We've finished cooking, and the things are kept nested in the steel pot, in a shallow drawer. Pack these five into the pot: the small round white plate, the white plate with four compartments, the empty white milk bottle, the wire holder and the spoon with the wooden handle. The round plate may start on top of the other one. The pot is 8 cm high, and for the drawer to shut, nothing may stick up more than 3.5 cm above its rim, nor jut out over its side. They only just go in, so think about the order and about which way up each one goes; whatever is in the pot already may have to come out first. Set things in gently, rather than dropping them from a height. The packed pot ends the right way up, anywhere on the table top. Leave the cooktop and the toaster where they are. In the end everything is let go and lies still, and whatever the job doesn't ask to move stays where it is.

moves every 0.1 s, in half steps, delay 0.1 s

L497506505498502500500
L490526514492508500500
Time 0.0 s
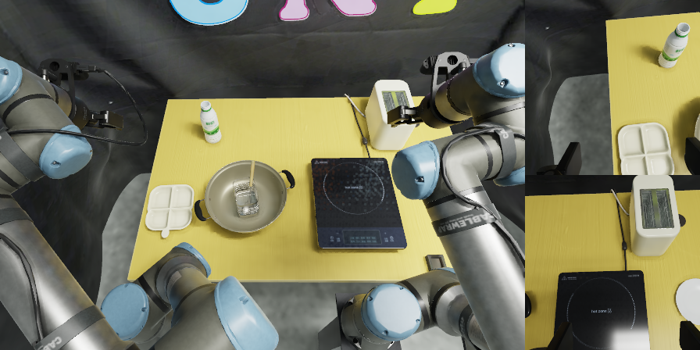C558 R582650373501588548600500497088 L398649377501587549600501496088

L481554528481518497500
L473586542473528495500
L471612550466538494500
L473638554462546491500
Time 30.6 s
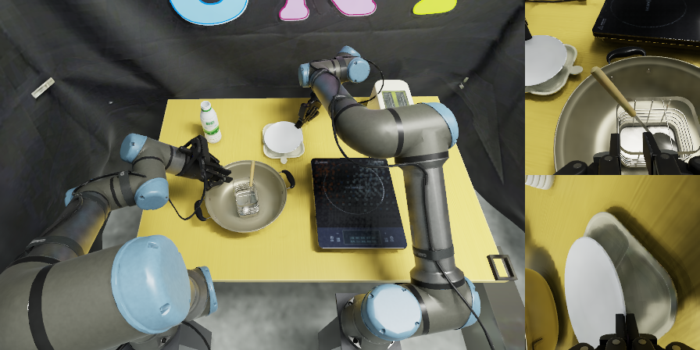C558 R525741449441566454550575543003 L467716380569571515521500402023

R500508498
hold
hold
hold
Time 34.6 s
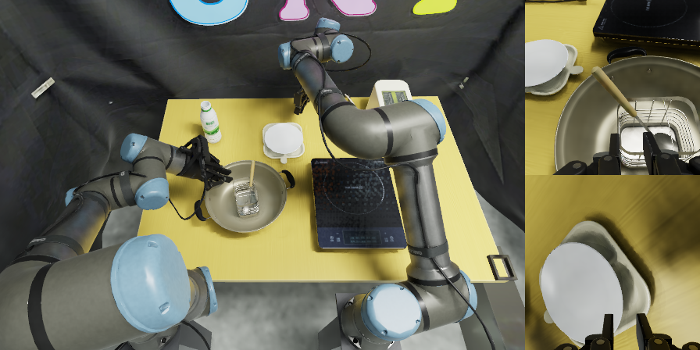C558 R526732459471588463555547569022 L468717381569571515521500402026

R502530502 L514524510500502498500
R502530502 L514522510
R502528502 L514522510
R502528502 L514518510
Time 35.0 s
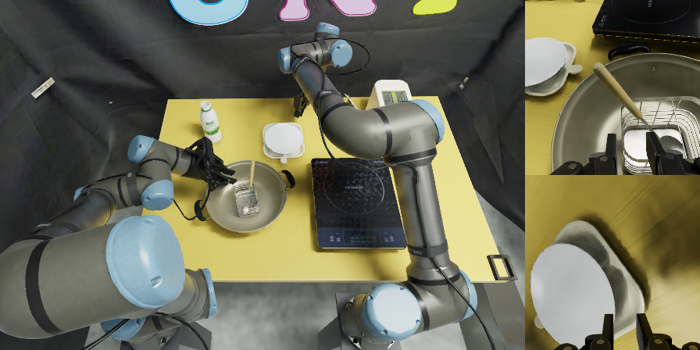C558 R527736459471588463555547569022 L470721383569570515520500402029

R502526502 L514520508500502500500
R502528502 L513520506
R502522500 L509514504
R502520500 L509512504
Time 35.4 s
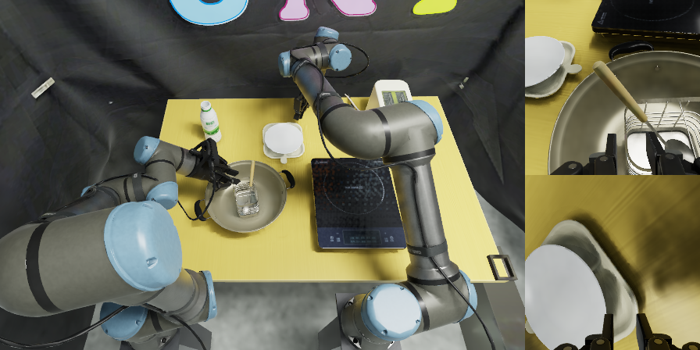C558 R527740460471588463555547569022 L473725384570570514520500402029

R502518498 L511512502
R500518498 L513514502
R500520498 L511512502
R500518498 L508510500
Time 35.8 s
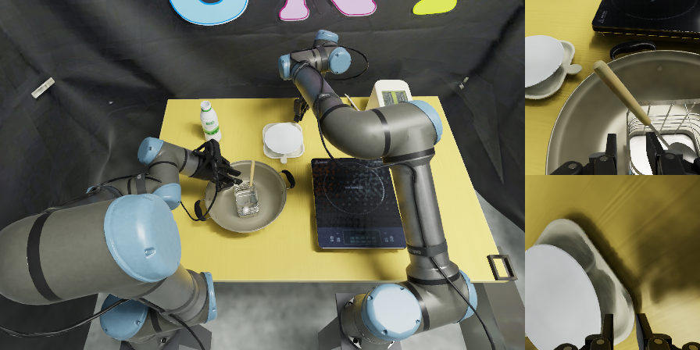C558 R527743459471588463555547569022 L474727385570570514520501402029

R497516496 L508510500
R497514496 L508508500
R495512497 L508510500
R495510497 L506508501
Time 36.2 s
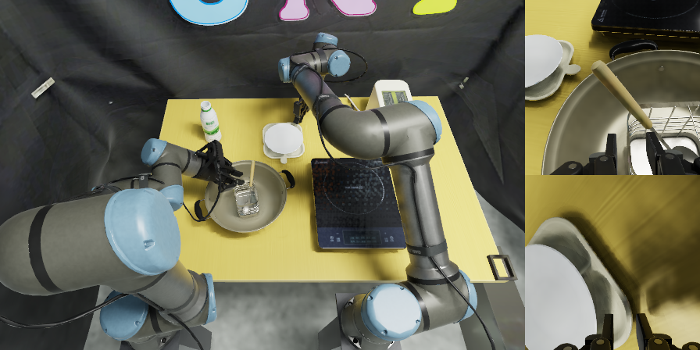C558 R527745459471588463555547569022 L476728385570570514520500402029

R497512494 L504508501
R497508496 L504506501
R498506498 L504506499
R496504499 L504504499
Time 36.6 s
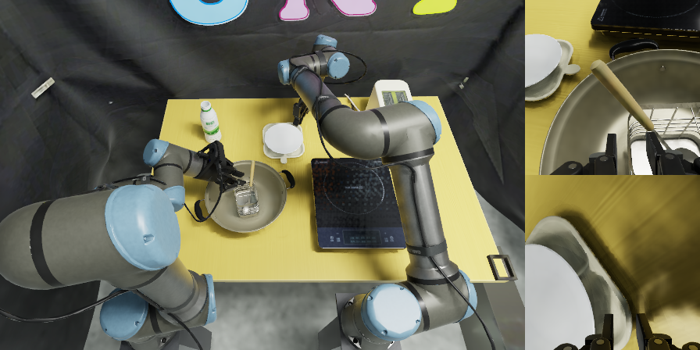C558 R527746458471588463555547569022 L477729385570570514520500402029

R496506499 L504504499
R497506496
R497506496
R497506496
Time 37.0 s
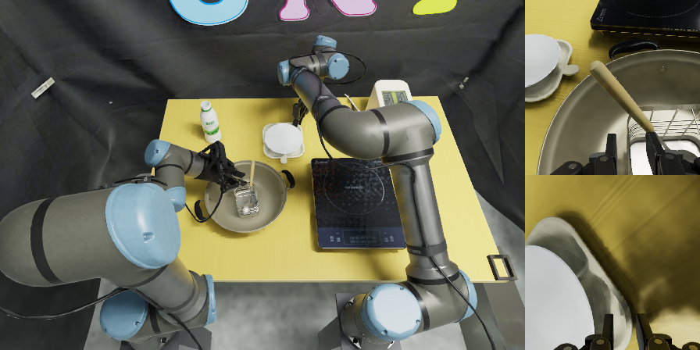C558 R526747458471588463555547569022 L477730385570570514520500402029

R496504499
R496502499
R496504499
R498504498
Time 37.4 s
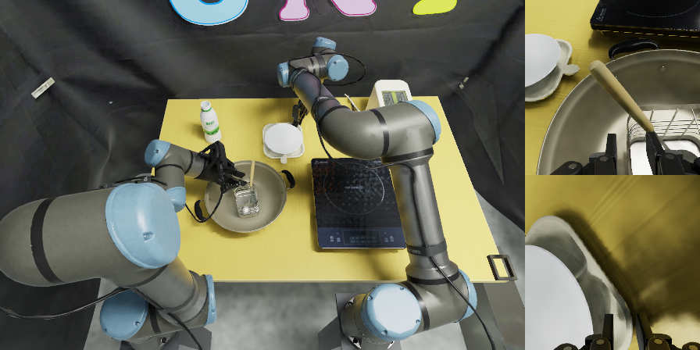C558 R526748458471588463555547569022 L477730385570570514520500402029

R498504498
R498502498
hold
hold
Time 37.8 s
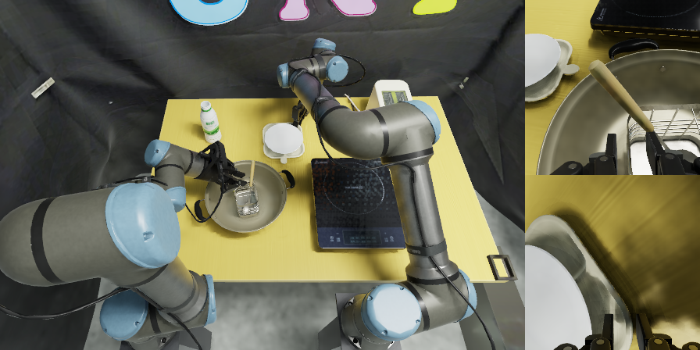C558 R526749457471588463555547569022 L477730385570570514520500402029

hold
R498498500502500502478 L500500500500500500472
R498498500502500502478 L500500500500500500472
R500500500500500500478 L500500500500500500474
R502502500500500500491 L500500500500500500489
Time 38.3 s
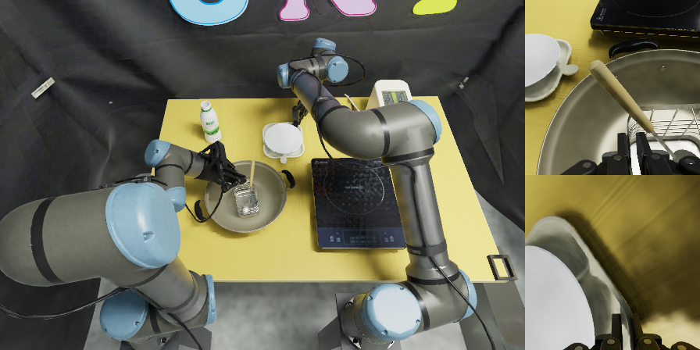C558 R525748457471588463555547569010 L477730385570570514520500402007

R502504500500500500491
R500506498500500500492
hold
hold
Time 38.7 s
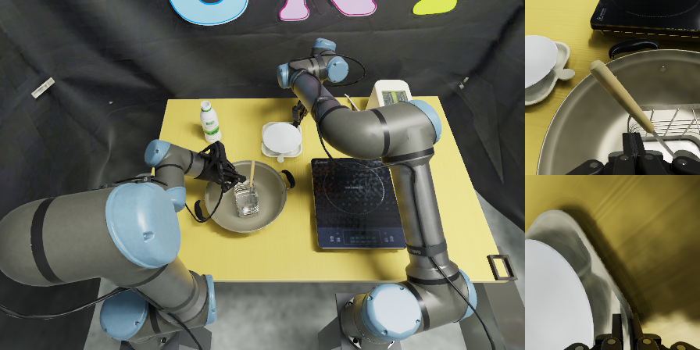C558 R525749457471588463555547569009 L477730385570570514520500402003

hold
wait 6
R500490500 L498488500
R500478500 L498476500
R500468500498500502492 L496466501
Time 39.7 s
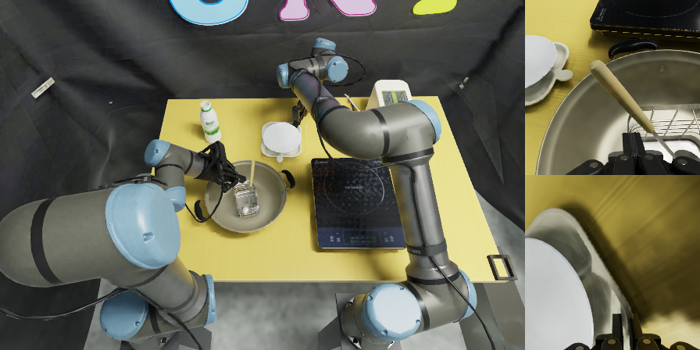C558 R525748457471588463555547569009 L477729385570570514520500402003

R500462502 L496466503
R500462502498500502492 L496466503
R502462502 L496466503
R500470502 L498476500
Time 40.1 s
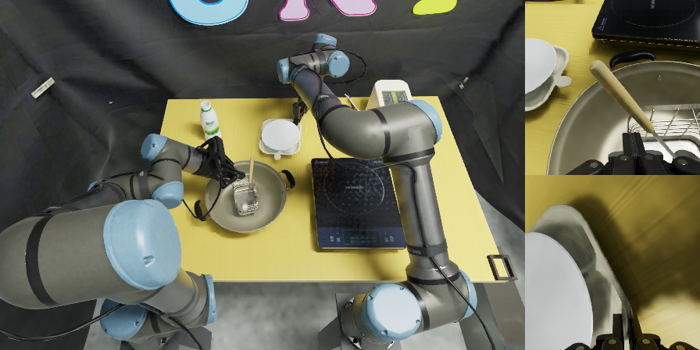C558 R525744457470587462554548569008 L477723385570570514520500402003

R500472500498500502493 L496474503
R500468502 L496472503
R500462502 L496464503
R502476500 L498476500
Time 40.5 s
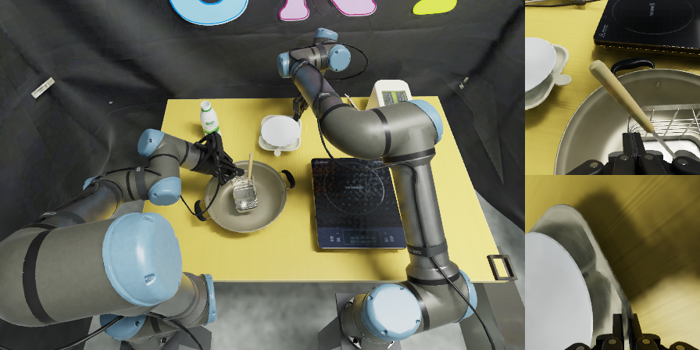C558 R525739457470587461554550568008 L477718385570570514520500402003

R502484500 L498488500
R500488502
R500492502
R500492502
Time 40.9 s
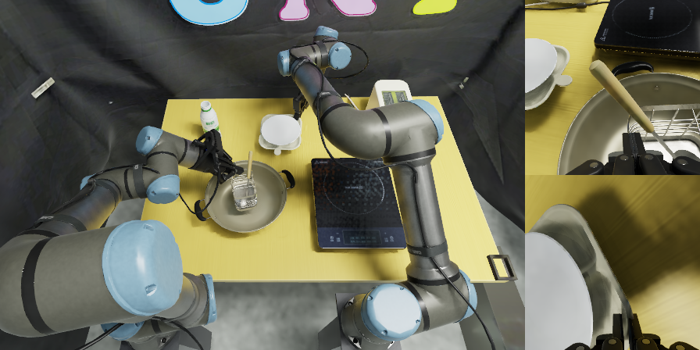C558 R525737457470587461554550568008 L476716385570570514520500402003

R502494500
R502496500
hold
hold
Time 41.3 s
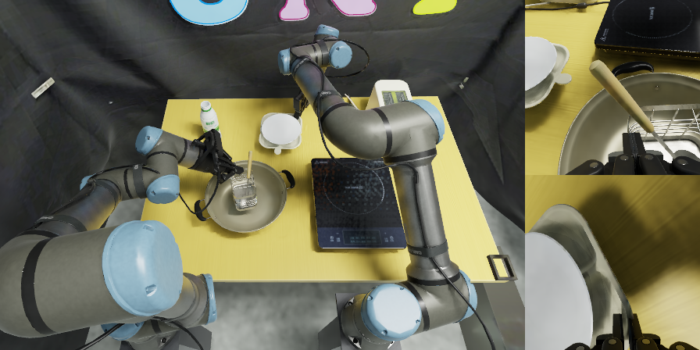C558 R525736457470587461554549568008 L476716385570570514520500402003

hold
R497492493 L494488503
R493482487 L489480504
R492474481 L483470505
R492480487 L486480503
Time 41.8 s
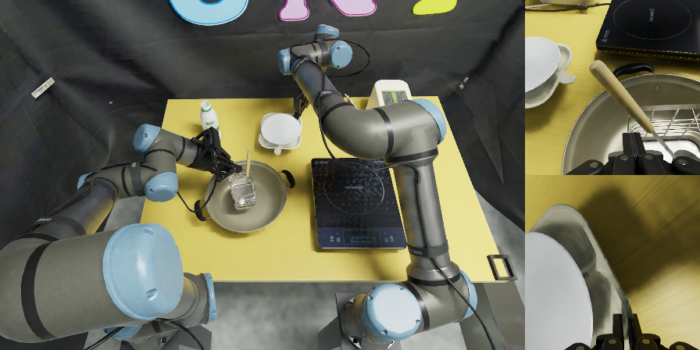C558 R525734456470587461554550568008 L475714386570570514520500402003

R493482485 L487478505
R491480483 L487478505
R490474479 L483470505
R491480485 L486478503
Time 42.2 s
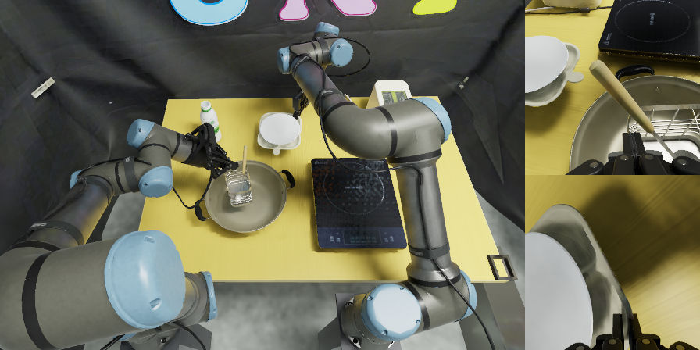C558 R524731453470587461554550568008 L472710386570570514520500402003

R491482483 L485480505
R490482479 L483480505498498502498
R489478476500502502493 L479474506
R491484483 L484480503
